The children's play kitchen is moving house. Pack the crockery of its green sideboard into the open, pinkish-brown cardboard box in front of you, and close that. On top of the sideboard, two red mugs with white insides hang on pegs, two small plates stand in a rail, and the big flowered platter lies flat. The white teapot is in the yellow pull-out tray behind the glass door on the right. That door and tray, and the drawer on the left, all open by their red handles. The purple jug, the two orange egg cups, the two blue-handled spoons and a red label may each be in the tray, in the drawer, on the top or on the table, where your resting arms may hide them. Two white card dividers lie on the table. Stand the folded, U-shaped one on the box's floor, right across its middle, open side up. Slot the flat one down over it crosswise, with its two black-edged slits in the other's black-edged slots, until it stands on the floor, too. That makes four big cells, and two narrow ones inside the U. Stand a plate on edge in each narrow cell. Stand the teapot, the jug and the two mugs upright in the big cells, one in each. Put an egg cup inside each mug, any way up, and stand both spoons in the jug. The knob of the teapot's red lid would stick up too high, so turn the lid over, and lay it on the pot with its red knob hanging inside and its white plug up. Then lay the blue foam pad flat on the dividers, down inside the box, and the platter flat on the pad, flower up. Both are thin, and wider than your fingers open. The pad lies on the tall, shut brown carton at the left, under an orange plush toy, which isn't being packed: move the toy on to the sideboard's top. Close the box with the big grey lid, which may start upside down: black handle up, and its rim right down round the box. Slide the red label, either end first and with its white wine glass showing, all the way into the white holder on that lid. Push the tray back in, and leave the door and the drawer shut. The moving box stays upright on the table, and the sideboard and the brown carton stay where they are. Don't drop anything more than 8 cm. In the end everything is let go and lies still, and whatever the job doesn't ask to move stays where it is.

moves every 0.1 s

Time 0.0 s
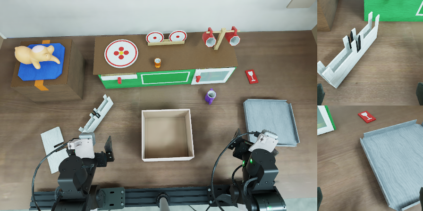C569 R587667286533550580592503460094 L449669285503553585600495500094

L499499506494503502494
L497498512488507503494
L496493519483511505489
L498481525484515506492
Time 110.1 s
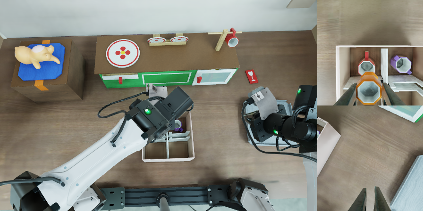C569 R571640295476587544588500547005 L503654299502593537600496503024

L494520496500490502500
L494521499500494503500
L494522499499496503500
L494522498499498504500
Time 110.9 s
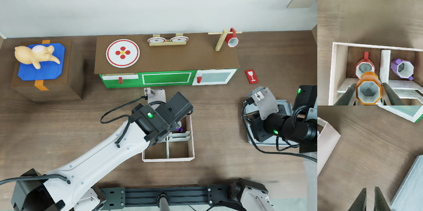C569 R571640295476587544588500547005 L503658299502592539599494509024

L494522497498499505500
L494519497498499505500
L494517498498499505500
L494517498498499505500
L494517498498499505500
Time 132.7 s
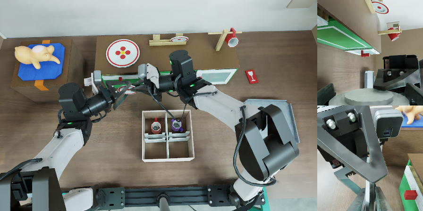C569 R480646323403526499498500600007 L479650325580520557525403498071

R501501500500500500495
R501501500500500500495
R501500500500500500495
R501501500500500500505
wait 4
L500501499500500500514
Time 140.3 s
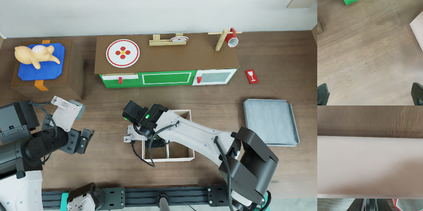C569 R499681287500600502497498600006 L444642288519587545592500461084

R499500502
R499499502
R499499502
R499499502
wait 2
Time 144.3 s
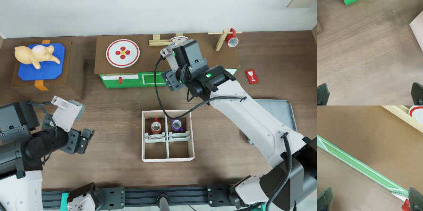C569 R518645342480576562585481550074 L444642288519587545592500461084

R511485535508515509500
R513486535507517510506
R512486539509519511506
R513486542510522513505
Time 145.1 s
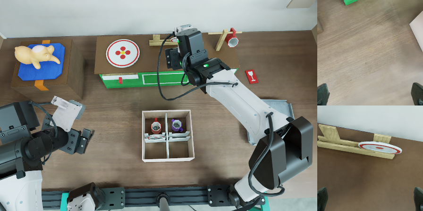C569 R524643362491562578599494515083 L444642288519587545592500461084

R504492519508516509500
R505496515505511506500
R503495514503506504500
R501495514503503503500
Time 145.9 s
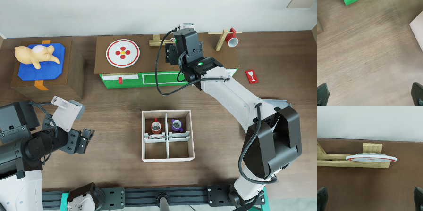C569 R525647368497559580600499505083 L444642288519587545592500461084

R501492511503501502500
R501491509503501501500
R500490508503500501500
R500490508503500502500
R500490507503500502500
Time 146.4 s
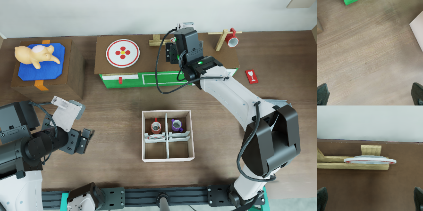C569 R525647369497559581600499504083 L444642288519587545592500461084

R500490507
R500492505
R499496503
R499499501
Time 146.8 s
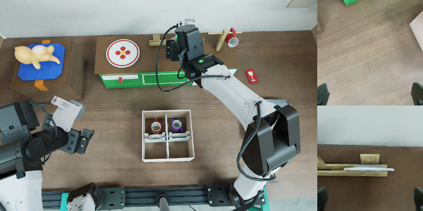C569 R525645370497557582600500504083 L444642288519587545592500461084

hold
hold
hold
hold
R499504507
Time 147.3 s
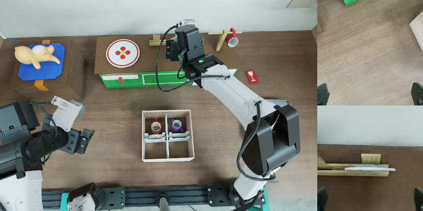C569 R525645370496557582600501504083 L444642288519587545592500461084

R499509514499500499500
R499514519
R499515518
R499510511
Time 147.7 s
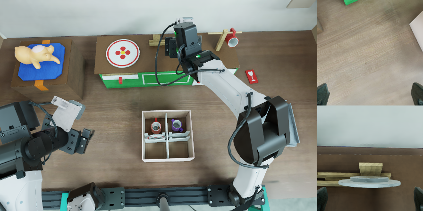C569 R525649376497558581600500504083 L444642288519587545592500461084

R499507509
R498504509
R499505510
R500505506
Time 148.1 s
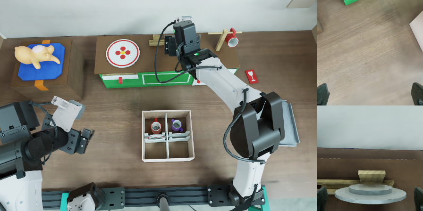C569 R524651379497558582600500504083 L444642288519587545592500461084

R500505505
R499504506
R499504507
R500506507
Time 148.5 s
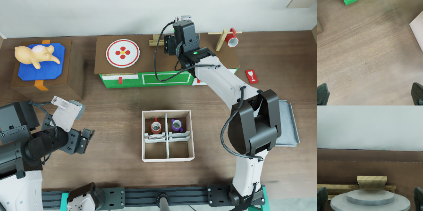C569 R524652381496558582600500504083 L444642288519587545592500461084

R500505506
R500503503
hold
hold
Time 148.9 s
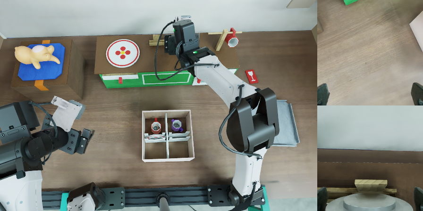C569 R524653383497558581600500504083 L444642288519587545592500461084

hold
R500500500499500500495
R500500500499500500495
R500501500499500500490
R501503499499500500490
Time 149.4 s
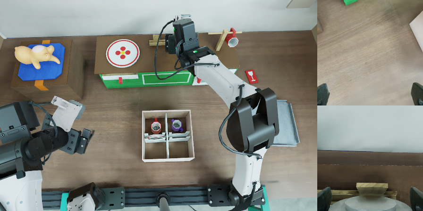C569 R524653383496557582600500504073 L444642288519587545592500461084

R500503499499500500490
R500503499499500500490
R500503499499500500495
R500503499499500500495
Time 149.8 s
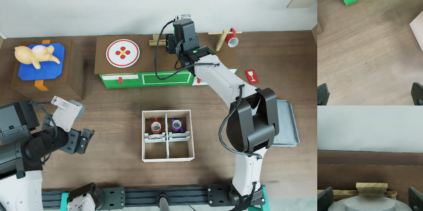C569 R524653383496557582600500504071 L444642288519587545592500461084

R500502499499500500495
R500502499499500500505
R500503499
R500502499
R500502499
R500502499
R500502499
R500502499
R500502499
R500502499
R500502500
R500502499
R500502499
R501492499502500500500 L513501502503506495495
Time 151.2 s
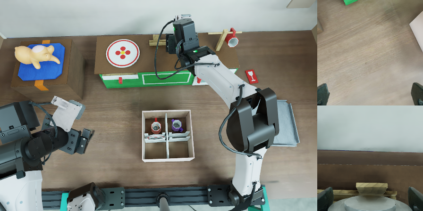C569 R524653383496558582600500505071 L444642288519587545592500461084

R501481499503500501500 L526501505505512491495
R501479497504500501500 L538502507508518488490
R501476497504500502500 L544505506508520486491
R502474496505500502500 L548506504508520485490
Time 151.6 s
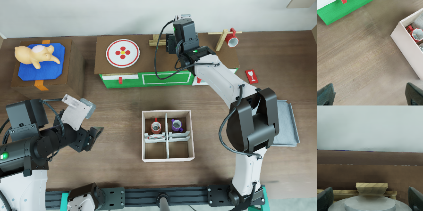C569 R524653383496558582600500505071 L455642291537580548584494445070

R502470495505500502500 L549505503508520484492
R502468494505500502500 L550505502507520484490
R502465492506500502500 L549505502506520484492
R502465492506500502500 L534505499503513488500
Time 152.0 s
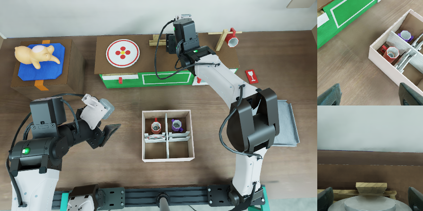C569 R524652383496558582600500505071 L470641294557568545568492427058

R501462490506500503500 L533507498501512487492
R500460488507499503500 L537507501502514487495
R501458483507499503500 L544509500503518485490
R503456478507499503500 L545510499502519485492
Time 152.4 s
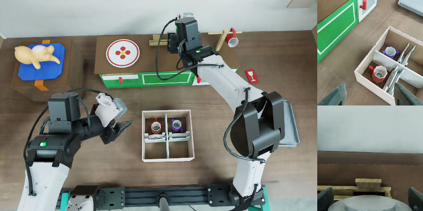C569 R526648380496557582600501505071 L483641297572556540552493415046

R504459475504498509500 L543511497501519484490
R503460476501496516500 L541510496501519485492
R500464472499494522500 L537511494501519485491
R499467469498494526500 L535511493501520485495
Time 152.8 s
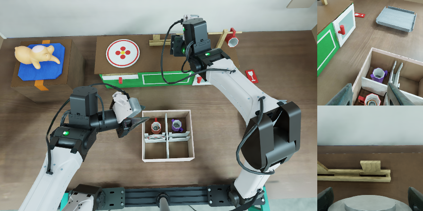C569 R527644372486560579599513508071 L497642300587541528532496405034

R498472463496493527500 L531512492501521486500
R495474459496493527500 L528513491501521486500
R493477455496492527500 L526506494501515490500
R493479453496492527500 L524500497501509494500
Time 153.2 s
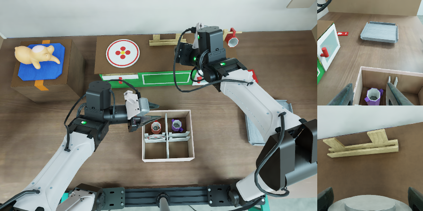C569 R527644361470563572594534509071 L505643301595529514515500401033

R493478467499494521500 L516499497499504497500
R493479467499494521500 L507502498496500499500
R494481462499494521500 L502504499496499500500
R496483465499495518500 L500504500497499500500
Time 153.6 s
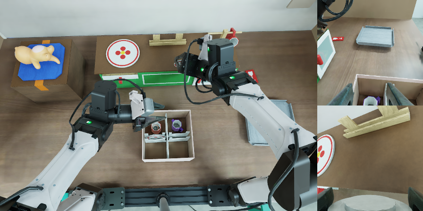C569 R527645348453560565583554510071 L510642300596526510511500401033

R495481464499495519500 L500504501
R495483461499494520500 L500504501
R496485463499494518500 L499504500
R495485462499494519500 L499504500
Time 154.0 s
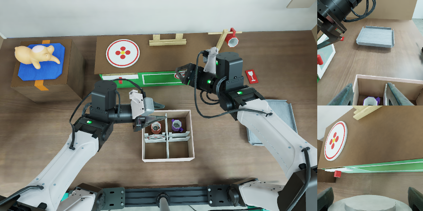C569 R526646338441555559573568509071 L510642300596526510511499401033

R495486459498494520500 L499504500
R496488462498494518500 L499504500
R496488461498494518500 L499504499
R496489458497494520500 L499503499
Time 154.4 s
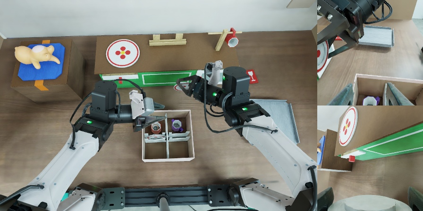C569 R526647326430547554560580507071 L510642300596526510511498401033

R496489462498494517500 L499502500
R496489463497494517500
R496489466498494517500
R497490467498494516500
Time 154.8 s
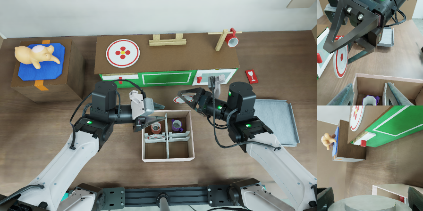C569 R525648315421538548546589504071 L510643300596527510511498401033

R497490474499495513500
R498490478499496511500
R499489480500496510500
R499489482501497509500
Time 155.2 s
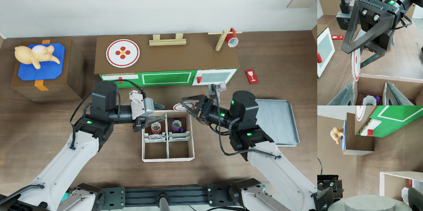C569 R525649309416532544536593500071 L510643300596527510511498401033

R499489484502497508500
R499490485502497507500
R500491486502498507500
R500491486503498507500
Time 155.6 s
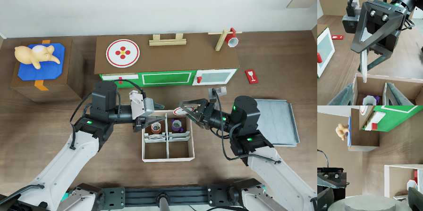C569 R525649306414528542530595498071 L510643300596527510511498401033

R500491487503498506500
R500491490503498505500
R500490493504498503500
R500490495505499502500
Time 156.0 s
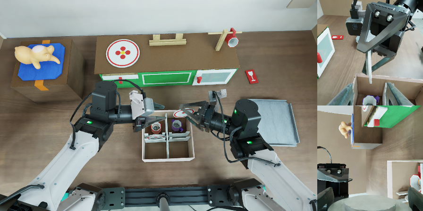C569 R524649304412526541527596497071 L510643300596527510511498401033

R500490496505499502500
R500490496505499502500
R500491496505499501500
R500493497504500501500
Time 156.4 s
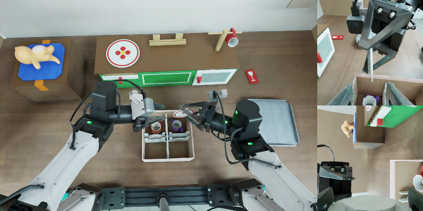C569 R524647303412524541526597499071 L510643300596527510511498401033

R501496498
hold
hold
hold
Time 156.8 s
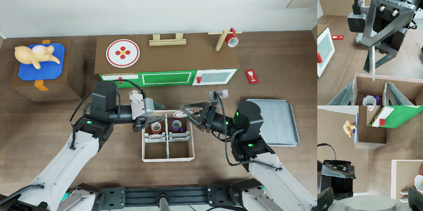C569 R525647303412523541526597501071 L510643300596527510511498401033

hold
L510504499500499501500
L519507499499498501500
L517507499497498501500
L515509501495497501500
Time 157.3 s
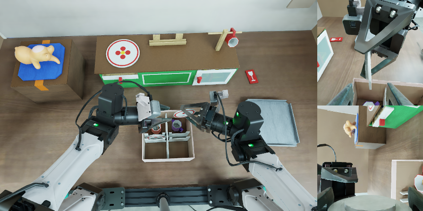C569 R525647303412523541526597501071 L514644299596527511511501401033

L514508503496497501500
L515508502496497501500
L511507502496497501500
L509505502497497500500
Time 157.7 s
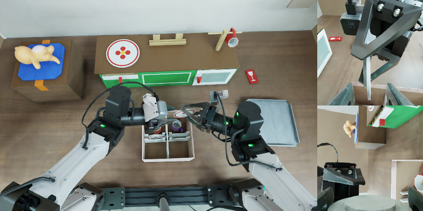C569 R525647303412523541525597501071 L518645299596527512512500401033

L509503503497498500500
L509502503497499500500
L510501504
L510497505
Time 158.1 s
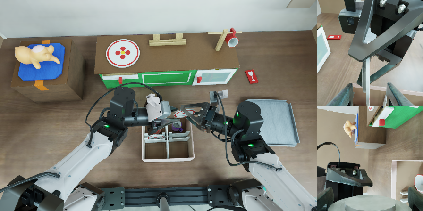C569 R525647303412523541525597501071 L521647299595528512513497401033

L509496505501499499500
L507493505
L505493505
L504494504
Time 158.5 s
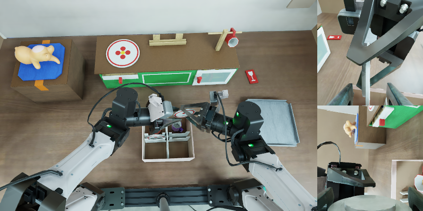C569 R525646303412523541525597501071 L522648300595528512514498401033

L504494504
L504494504501499499495
L504494504501499499495
L503494503500500499490
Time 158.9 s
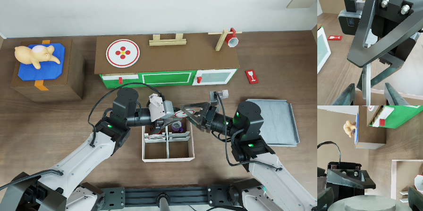C569 R525646303412523541525597501071 L522647300595528513514498401026

L502494503501500500490
L501494502501500500490
L501497501501500500490
L500499500500500500492
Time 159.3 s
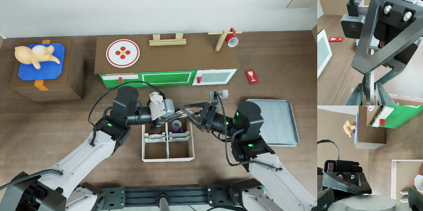C569 R525646303412523541525597501071 L523646301595527513514498401011

L500499500500500500494
L500499500500500500495
L499499500500500500495
L499499500500500500495
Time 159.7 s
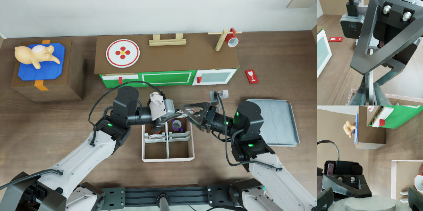C569 R525647303412523541525597501071 L523646301595527513514498401006

L499499500500500500495
L499499500500500500505
hold
hold
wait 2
